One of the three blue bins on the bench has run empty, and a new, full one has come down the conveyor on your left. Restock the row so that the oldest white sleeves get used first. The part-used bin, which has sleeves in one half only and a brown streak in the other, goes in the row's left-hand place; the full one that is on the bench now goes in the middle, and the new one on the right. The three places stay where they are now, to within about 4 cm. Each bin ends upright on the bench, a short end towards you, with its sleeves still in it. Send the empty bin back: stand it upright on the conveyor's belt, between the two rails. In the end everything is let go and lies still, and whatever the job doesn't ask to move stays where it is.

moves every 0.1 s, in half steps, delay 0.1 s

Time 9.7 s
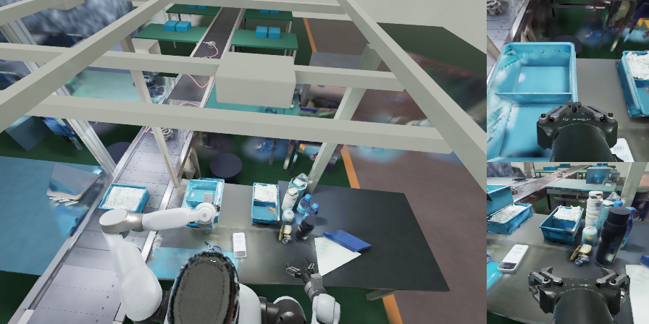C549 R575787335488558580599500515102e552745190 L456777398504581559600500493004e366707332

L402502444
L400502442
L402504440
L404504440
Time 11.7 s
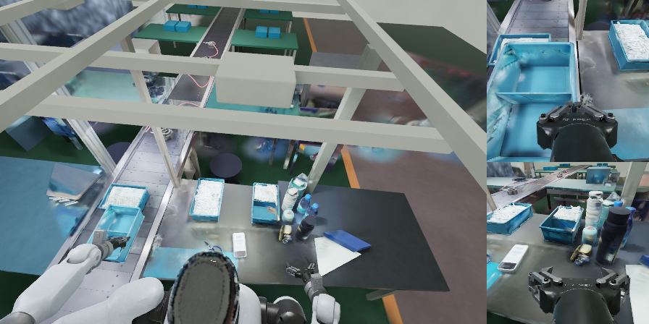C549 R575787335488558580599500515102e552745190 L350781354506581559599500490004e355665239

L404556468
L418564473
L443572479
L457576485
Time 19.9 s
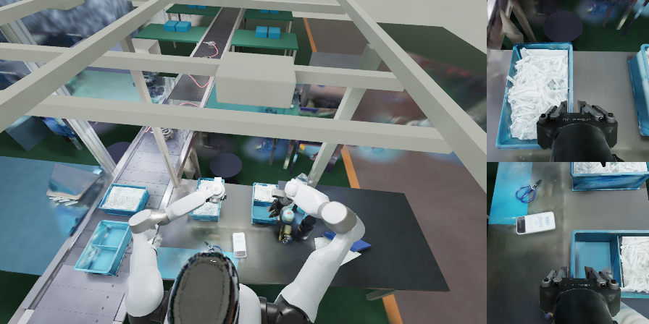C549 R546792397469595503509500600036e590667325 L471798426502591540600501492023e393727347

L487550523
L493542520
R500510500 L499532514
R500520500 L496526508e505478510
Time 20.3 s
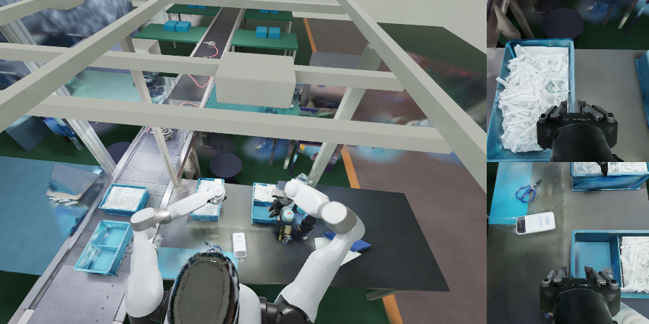C549 R546793396469595503509500600036e590668325 L470806430502591541600502493023e394725348

R496540502 L498518506500502502485e503470512
R494554502 L497510510502502502485
R490560501500500500480 L498514508500500500490
R486558503500500500480 L500518506
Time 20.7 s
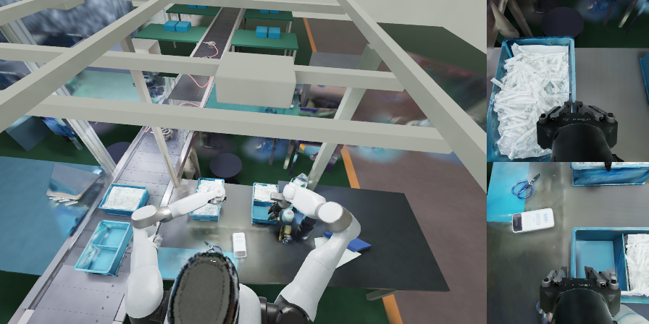C549 R545804396470595503509500600024e589673328 L470810431502591541600502492008e396722350

R486548505502500500486 L498524508e511486509
R486540503 L499528510e513484511
R492524502 L499520512
R494514502 L498516508
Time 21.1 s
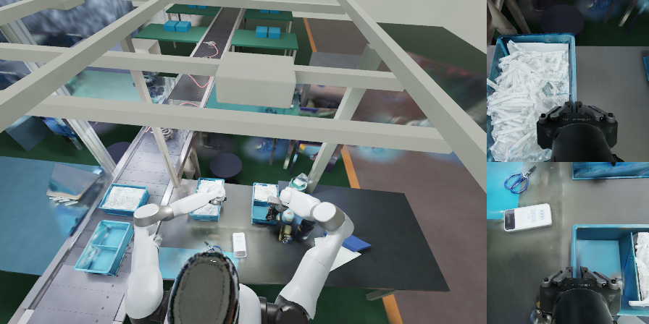C549 R543811396470595503509499600016e587678331 L470814433502591541600502492008e397721351

R498506506500500500484 L498508504500500502492
R498502504500500500484 L498506500500500502492e502492504
R498498504500500502492e506506498
R498498504
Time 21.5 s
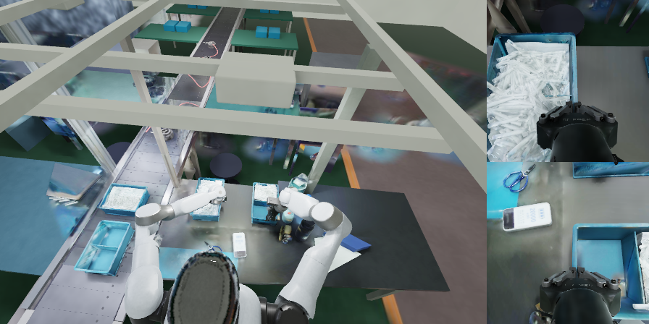C549 R543812396470595503509500600004e587679331 L470815433502591541600502492004e398721351

R498498504
R498498504
R498498504 L498496500
R498498502 L498488500
R498498502 L498480500
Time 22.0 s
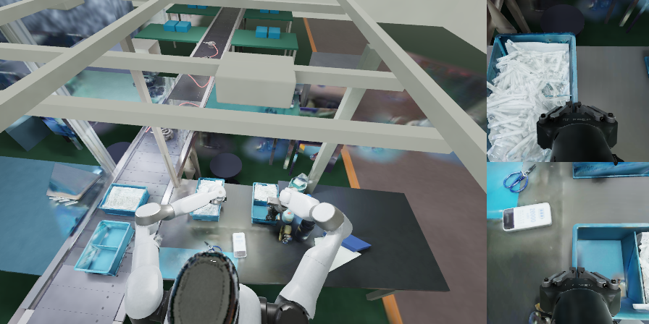C549 R543812397469595503509500600004e587679331 L470815433501592540600502492004e398720352

L500474502
R498498502 L500470508e496468508
R498498502 L501468512e498464508
L499470514
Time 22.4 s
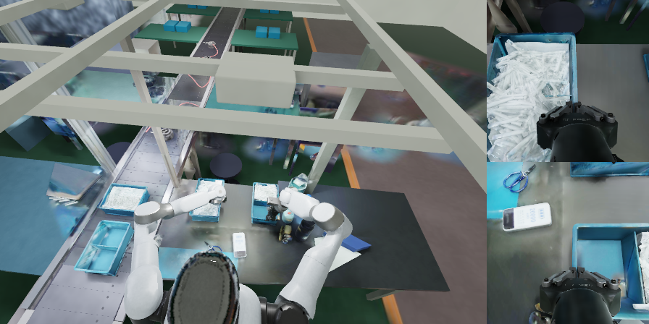C549 R543812397469595503509500600004e587679331 L470812432501592539600502492004e397717352

L501480510
L502480508
L501476510
L501474512e498470506
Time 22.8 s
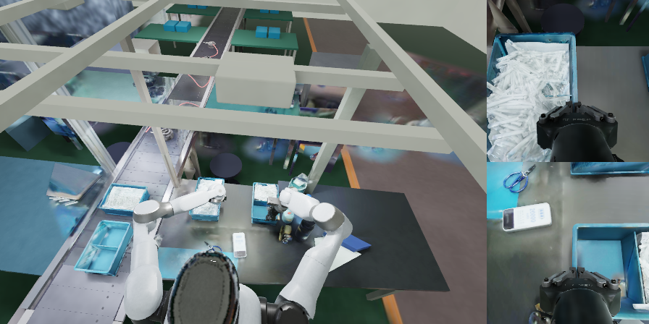C549 R543812397469595503509500600004e587679331 L470811432501592539600502492004e397715353

L501476512e500468508
L501480512
L505484510
L504488508
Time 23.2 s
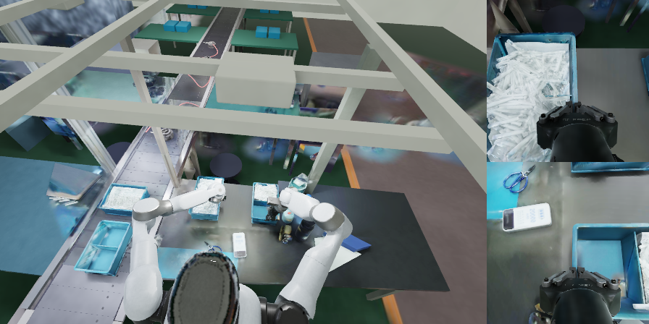C549 R543812397469595503509500600004e588679331 L469809432501592540600503492004e398712354

L505486510
L503486510
L503486510
L503486510
L503486510
R500498496 L511486509
R497496488 L516488507
R496496470 L532492502
R498496458 L540494502
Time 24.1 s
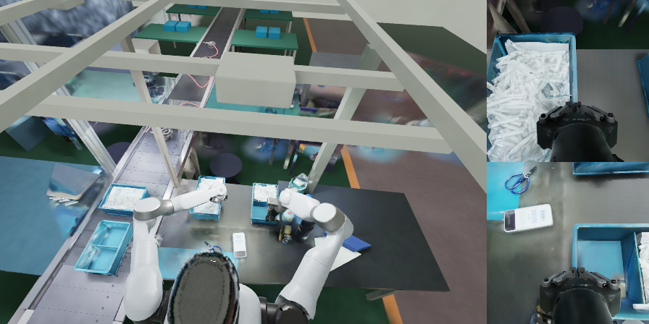C549 R541812394468595503509500600004e589678330 L472808432501592540600503492004e400712354

R499496446 L558494499
R498498440 L568496496
R497498442 L576498496
R497500446 L580498495
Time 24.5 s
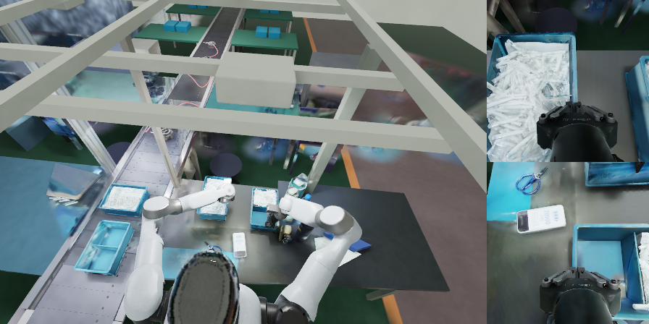C549 R540812383468595503510500600004e593675325 L486808431501591540600502491004e410713357

R500500462 L578498495
R502498474 L578498497
R505498488502498498523 L572502498500500500496
R506500498502498498523 L570506498
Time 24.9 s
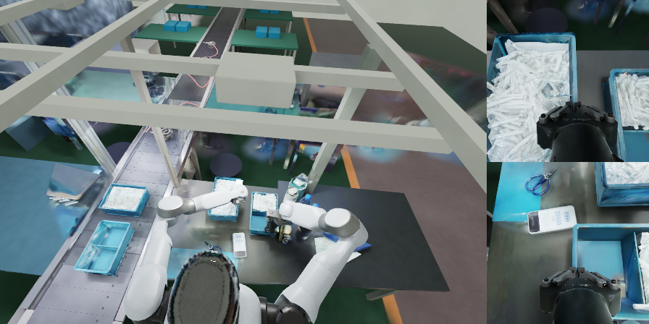C549 R539811377468595504509499600008e595673323 L503808429502591540600502491004e424715358

R508494498500500498518 L556516499
R508490496498500496505 L546520499
R508474494 L526524502
R506462494e515482477 L516524505
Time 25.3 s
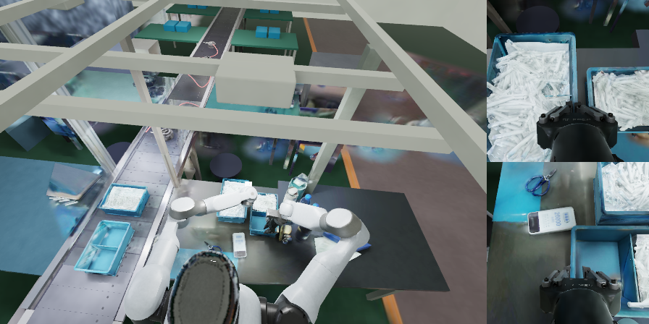C549 R539808378469595504509499600026e597671321 L514812428502592540600502491004e434717358

R515444487e526474462 L504520504
R521434481 L500514502
R532430470 L496506504
R544432457
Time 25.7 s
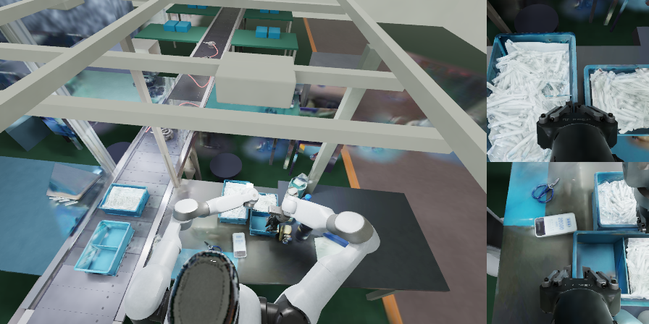C549 R543793374469595504509499600026e602664310 L515815429502592540600502491004e437719357

R555436447
R559436442
R553446447
R543454455e534492424
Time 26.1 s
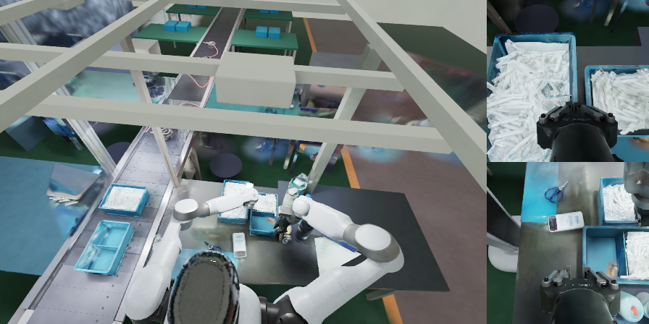C549 R552781366469595504508499600026e608659297 L515815429502592540600502491004e437719357

R532472466e525500446
R521484477
R513496485
R510502491
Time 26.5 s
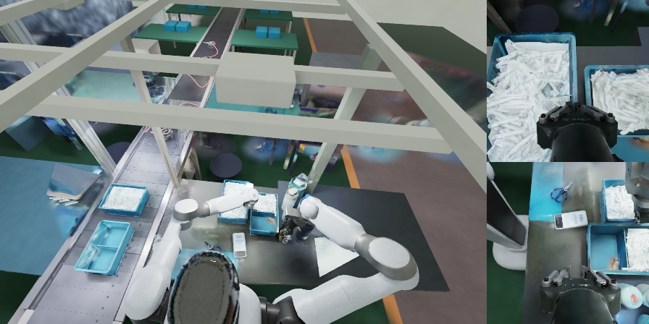C549 R555776362469595504509498600026e611658289 L515815429501591540600502491004e437719357

R510506491
R510506491
R508506492
R508506492
R508506492
R508506492
R508506492
R506504496
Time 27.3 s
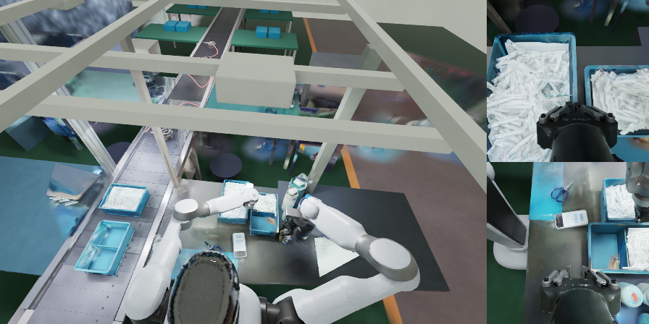C549 R556776361469595504509499600026e611658288 L515815429501591540600502491004e437719357

R504502498
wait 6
L500502500
L500506500
L500506500500502500514
L500506498500500500507
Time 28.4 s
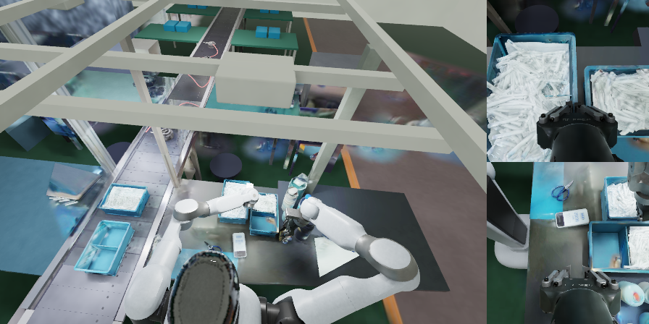C549 R556776361470595503509499600026e611658288 L515815430502591541600502491006e437719357

L500506494
L498508492
L498510492
L498510492
L499504490
L499498488
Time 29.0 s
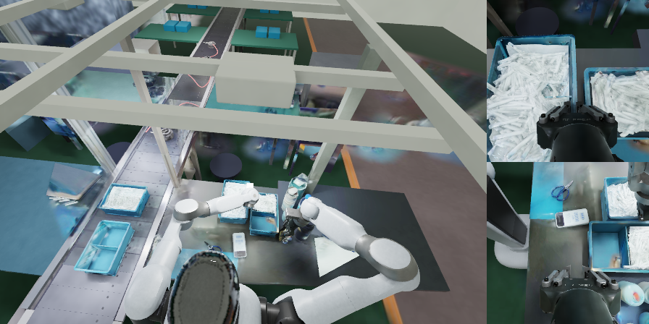C549 R556776361470595503509499600026e611658288 L515814430501591542600503491011e436718357

L499484482
L499472476
L502454468498502498513
L504444460498502498513
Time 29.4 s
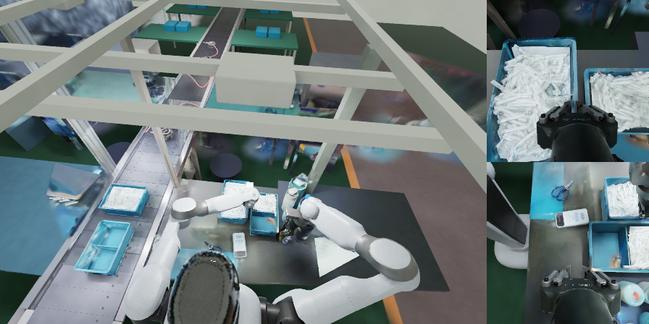C549 R556776361470595503509499600026e611658288 L514805426501591542600503492018e433715358

L511440449498502496509
L521440441496504496500
L527454440496504494500
L527466446498504492500
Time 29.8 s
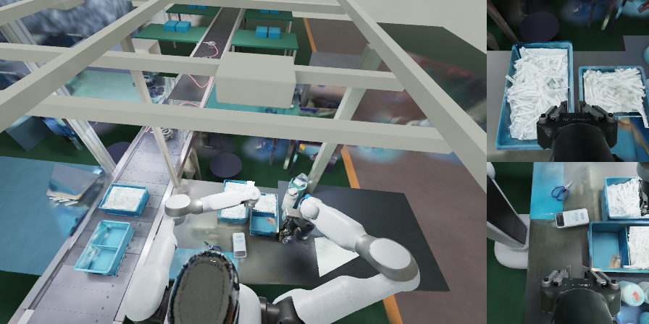C549 R556776361470595503509499600026e611658288 L517794419504591542600500491023e429711359

L519490455496504494500
L518500463496504496500
L509506477
L503508486
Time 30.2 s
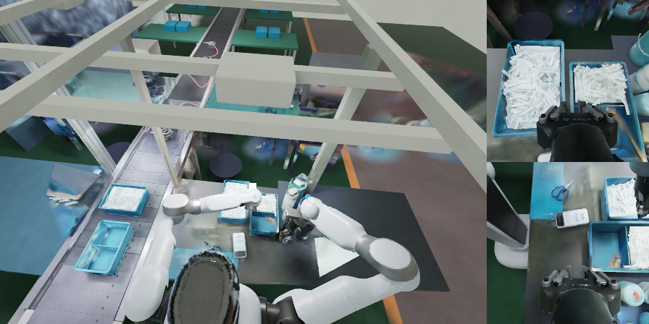C549 R556776361470595503509499600026e611658288 L520791413507591541599497489023e428710360

L499508490
L499508490
L499510490
L499510490
L499510490
L500506492
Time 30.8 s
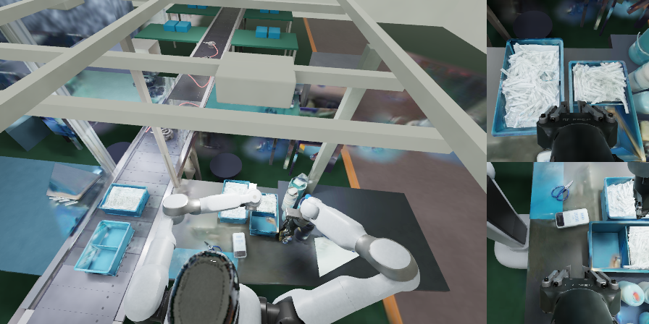C549 R556776361470595503509499600026e611658288 L520792412507591540599497489023e428711360

L500504496
hold
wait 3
L500512504
L501520510
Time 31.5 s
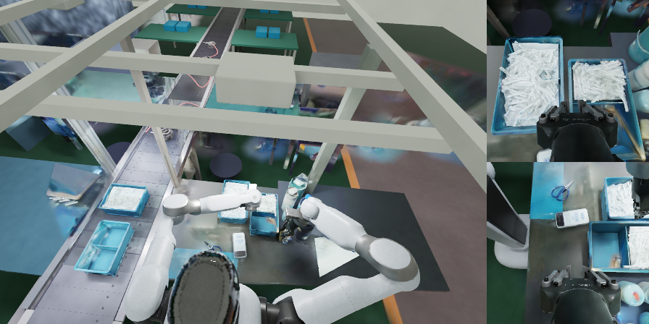C549 R556776361470595503509499600026e611658288 L520793412507591540599497489023e428712359

L501538518
L504548526
L501550524
L501542524
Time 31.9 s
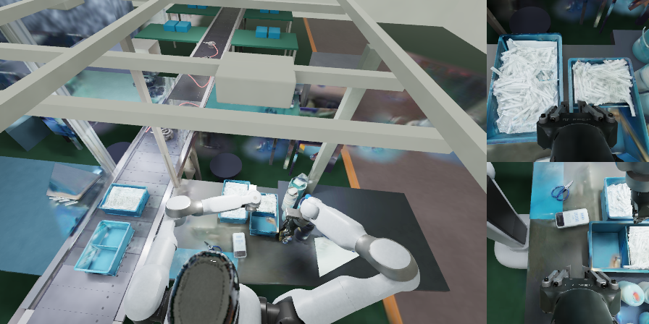C549 R556776361470595503509499600026e611658288 L521801416507591540599497489023e430714359

L501530518
L499522512
L500516508502500500485
L502514506502500500485
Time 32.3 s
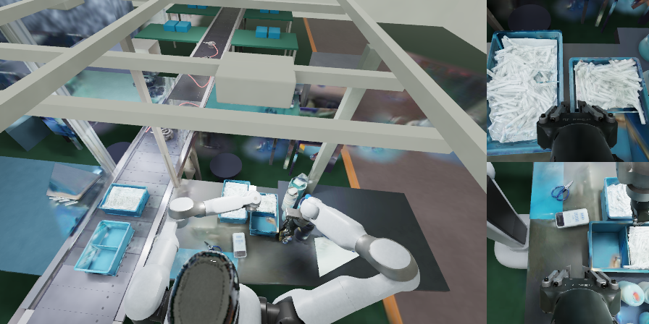C549 R556776361470595503509499600026e611658288 L521806419507591540599497489019e433717358

L502514506500500500490
L501516510
L499522512
L499526512
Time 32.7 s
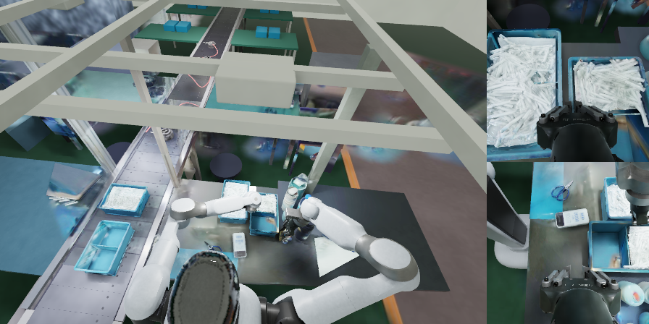C549 R556776361470595503509499600026e611658288 L522810420508591540599497489008e434718358

L499522510
L499516510
L498508506500500500492e502514496
L498504502500500500492e500512496
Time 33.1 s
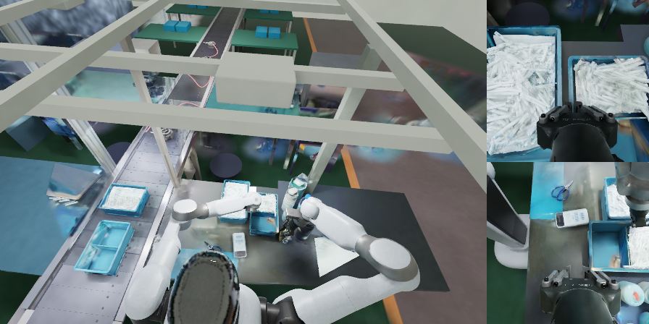C549 R556776361470595503509499600026e611658288 L522813422507591540599497488005e435720357

L498502500500500500495
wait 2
L502494500
L502488500
L502472500
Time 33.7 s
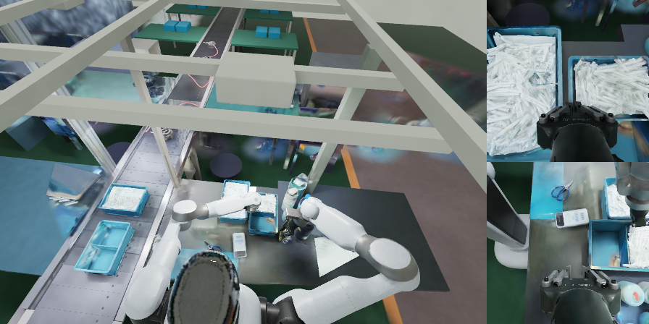C549 R556776361470595503509499600026e611658288 L521813421506592540599498488004e435720357

L504456502
L508452508
L513458509
L508474508
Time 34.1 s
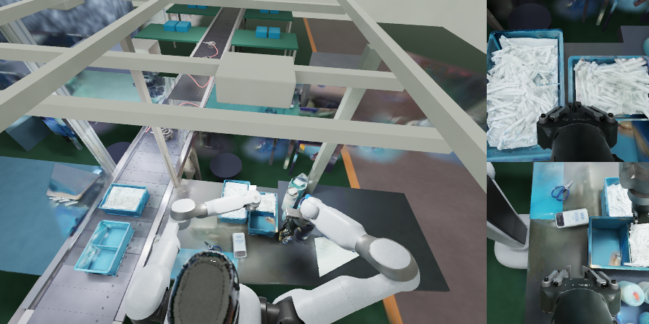C549 R556776361470595503509499600026e611658288 L521808421506592539599498488004e434719358

L508480508
L508482508
L508482508
L508482508
L508482508
L509482510
L506486508
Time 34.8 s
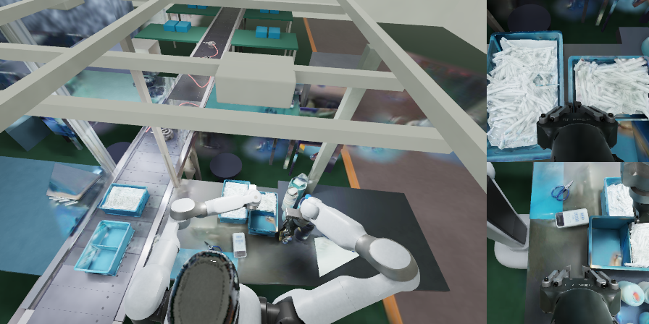C549 R556776361470595503509499600026e611658288 L521807421507592540599498488004e434718358

L504494504
L504496502
L504496502
L504490502
L502484502
L500472502
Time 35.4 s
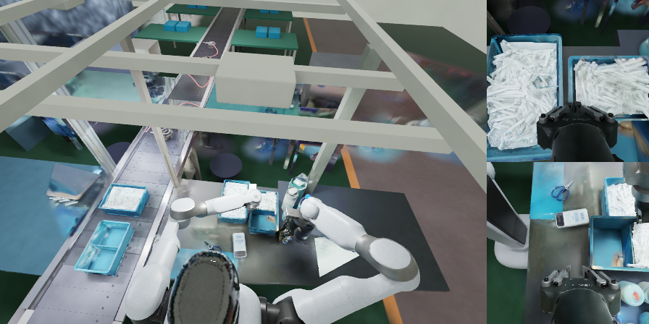C549 R556776361470595503509499600026e611658288 L522805422507591540599497488004e434717358

L500464500
L500448502
L502438500
L502432500
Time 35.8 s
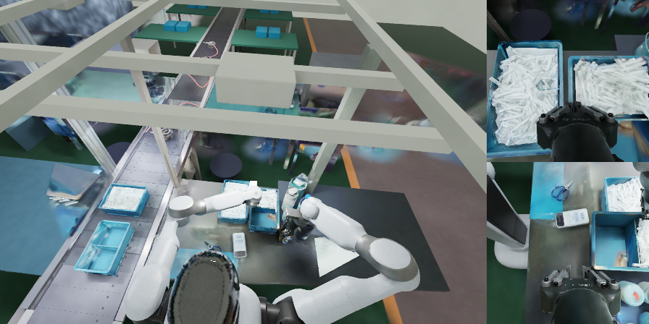C549 R556776361470595503509499600026e611658288 L522796421507591540599497489004e433713359

L500432500
L488438505
L477444509
L453460515
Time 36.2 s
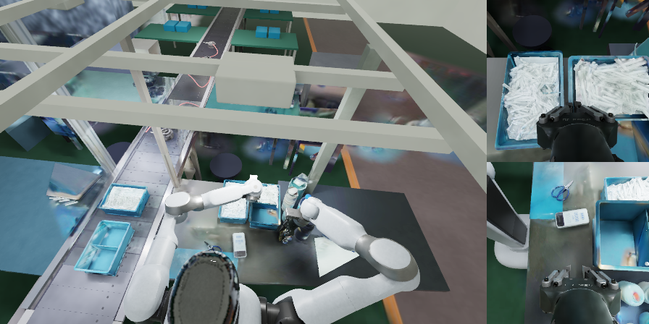C549 R556776361470595503509499600026e611658288 L520783422507591540599497488004e428707360

L437470520e444468501
L413484525500498500496e428474498
L402490530
L392500530
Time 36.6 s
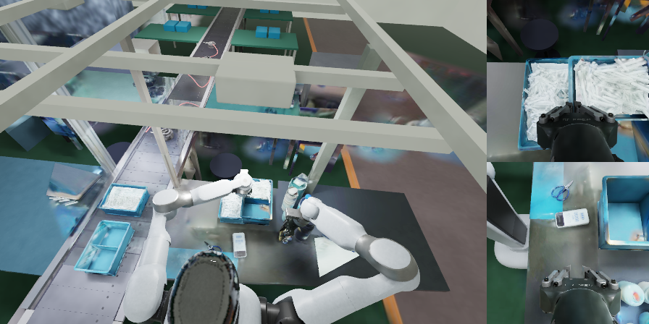C549 R556776361470595503509499600026e611658288 L503779427507591540599497490004e416703359

L392500530
L392498530
L392500530500498500496
L394500530
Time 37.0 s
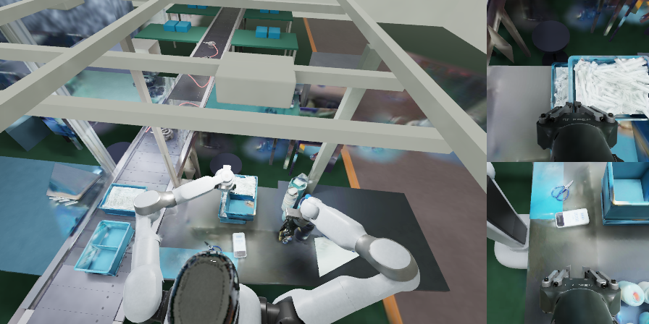C549 R556776361470595503509499600026e611658288 L481779434507591540599497490004e399702355

L392500530
L390498533
L390500533500496500496
L390500535
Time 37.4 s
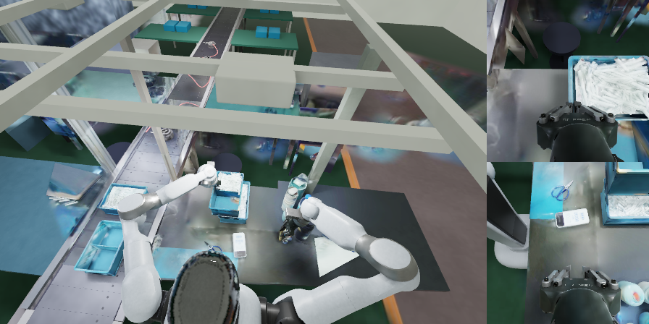C549 R556776361470595503509499600026e611658288 L459779440507591540599497490004e387698350

L388500535e463424478
L388500535e475404481
L384500535
L400518530
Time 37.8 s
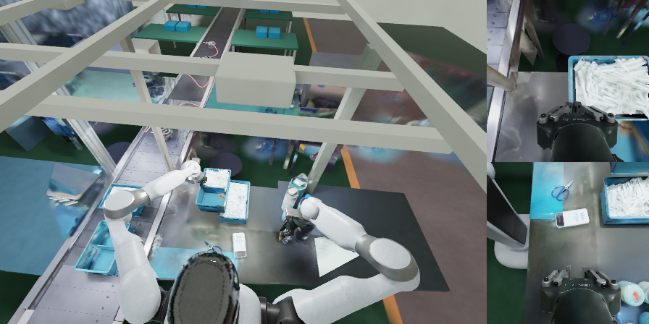C549 R556776361470595503509499600026e611658288 L438780447508591540599496490004e381688346

L417532523
L447552513
L465564510
L482580503e517520513
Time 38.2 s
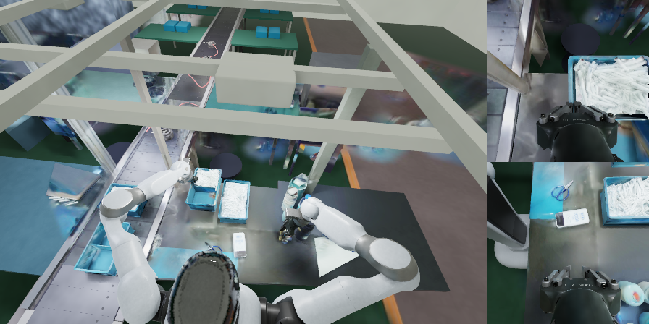C549 R556776361470595503509499600026e611658288 L426791450507591541600497491004e382687346

L492586500e523520517
L496582498
L490578499
L490562501
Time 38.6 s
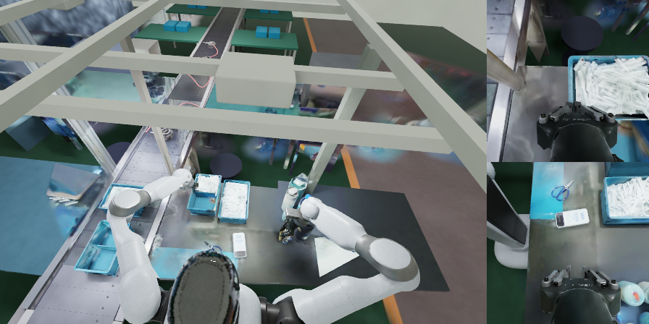C549 R556776361470595503509499600026e611658288 L426807450507591540600497491004e385692349

L494548502
L496530504
L494518502
L492508502e510490505
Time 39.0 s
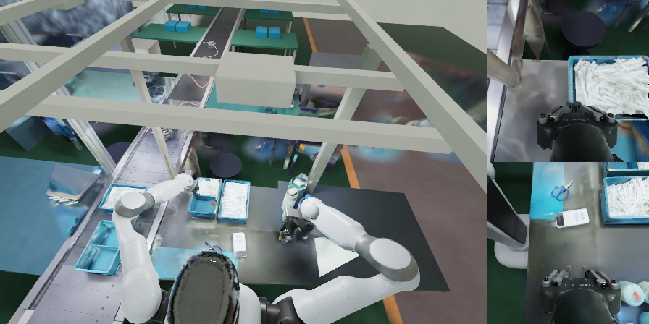C549 R556776361470595503509499600026e611658288 L426812450506591540600497491004e387695350

L494504502e510488505
L494502500
L494502500
L494502500
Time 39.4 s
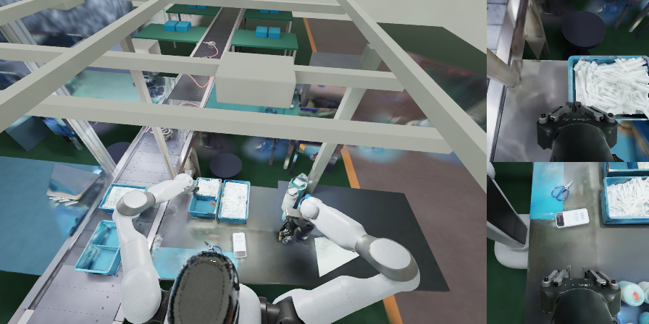C549 R556776361470595503509499600026e611658288 L426812450507591540600497491004e388694351

L494502500
L494502500
L494502500
L494502500
L496502500
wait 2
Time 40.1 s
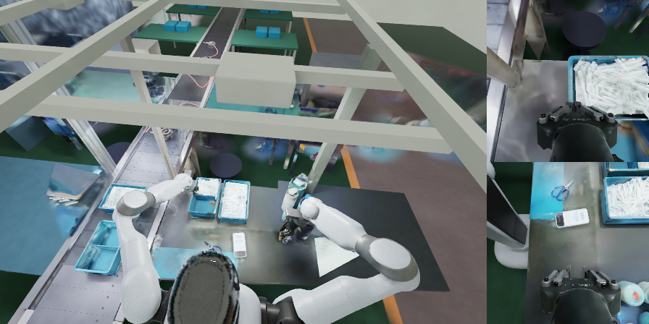C549 R556776361470595503509499600026e611658288 L426812451506591540600497491004e388694351

hold
hold
L500502498500498500514
L500502498500498500507
L498502496
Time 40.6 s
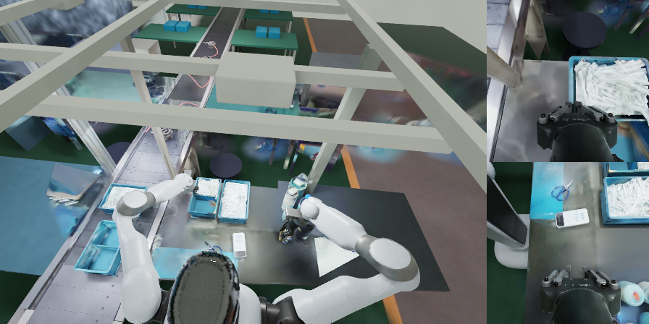C549 R556776361470595503509499600026e611658288 L426812451507591541600496492012e388694351

L498506492
L498506492
L498508492
L497500490
L497494488
L497474482
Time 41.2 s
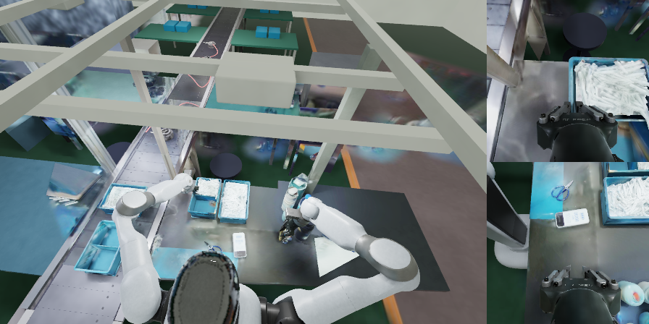C549 R556776361470595503509499600026e611658288 L426811451506591541600496493011e386692350

L496460474
L494440466498502500513e471448478
L494432458498502500513e464444470
L467430458496502502509
